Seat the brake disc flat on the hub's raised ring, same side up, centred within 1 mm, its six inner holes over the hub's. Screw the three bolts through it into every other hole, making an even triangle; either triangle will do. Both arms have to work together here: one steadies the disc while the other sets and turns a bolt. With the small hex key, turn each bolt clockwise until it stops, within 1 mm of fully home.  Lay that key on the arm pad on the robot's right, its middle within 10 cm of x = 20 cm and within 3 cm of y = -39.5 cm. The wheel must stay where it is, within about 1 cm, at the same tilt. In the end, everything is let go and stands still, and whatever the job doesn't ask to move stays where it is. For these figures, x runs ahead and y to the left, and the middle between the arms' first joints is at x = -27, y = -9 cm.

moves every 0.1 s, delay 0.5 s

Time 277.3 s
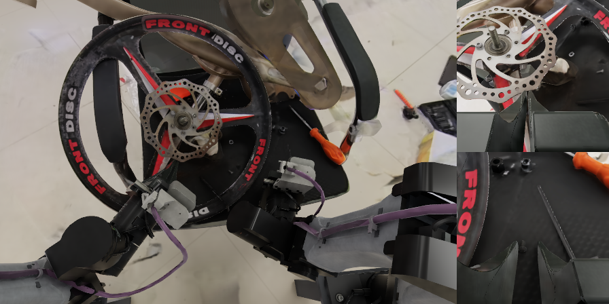C564 R536642305518527594598499481021 L481613303550504587573551456002

R493498500
R493498500
R493499500
R493499500
R495499501
R498499501
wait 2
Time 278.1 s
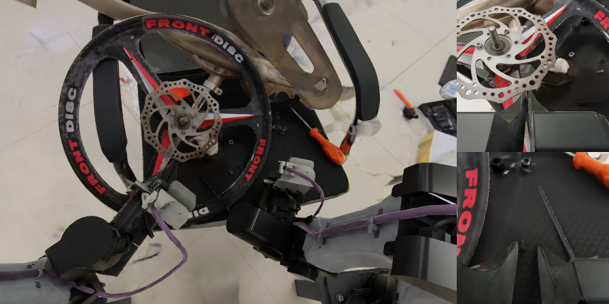C564 R536642305518527595598499482021 L481613303550504587573551456002

R500500500
R500501500500500500500
hold
hold
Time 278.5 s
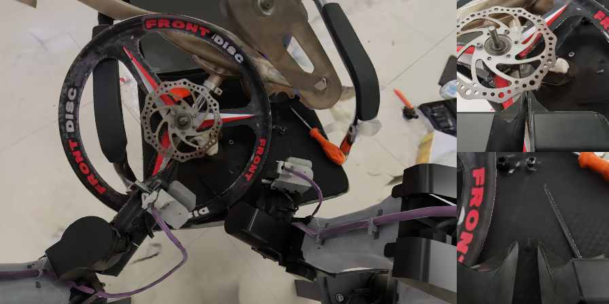C564 R535642305517528595598500483021 L481613303550504587573551456002

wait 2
R500501500500500499479
R500501500500500499479
R500501500500500499492
R501502500500500499493
R501501500500500499493
hold
R501501499
hold
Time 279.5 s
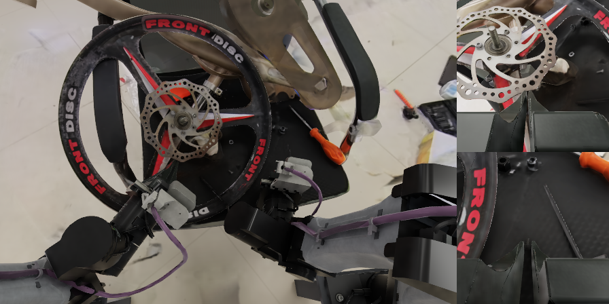C564 R534642305517528595598500483008 L481613303550504587573551456002

hold
hold
hold
hold
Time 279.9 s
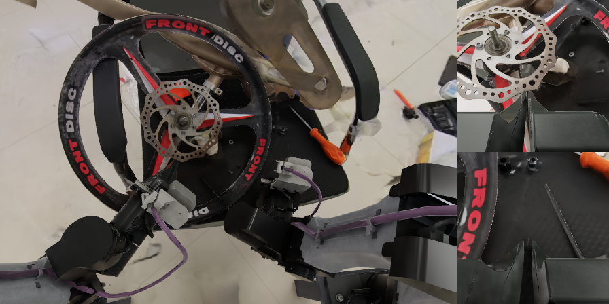C564 R534642305517528595598501483008 L481613303550504587573551456002

hold
R499497501500500502493
R496493501501500503493
R495490502502500505493
R493486503502500506493
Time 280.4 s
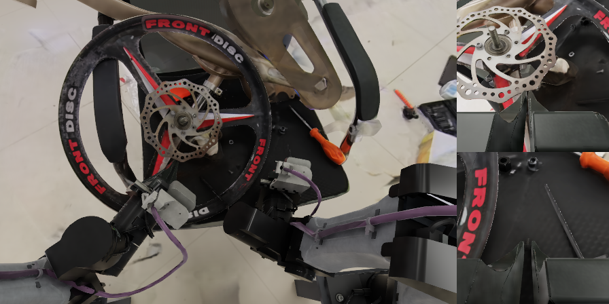C564 R534642305517527595598500483008 L481613303550504587573551456002

R495479502501501509493
R497471502500501511493
R492471503497502518493
R487476504495502523493
R485481505493503527493
R485482505492503528493
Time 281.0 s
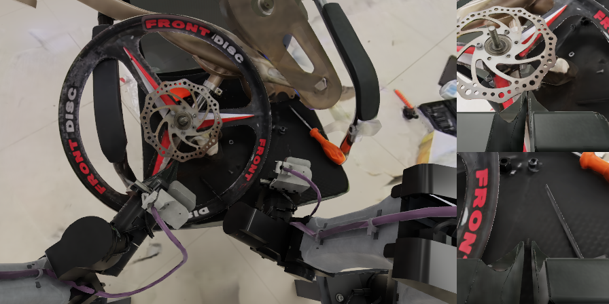C564 R535640305517528594598499483008 L481613303550504587573551456002

R484482504491503529493
R483482504491502529493
R482482504491502528493
R483482503491502527493
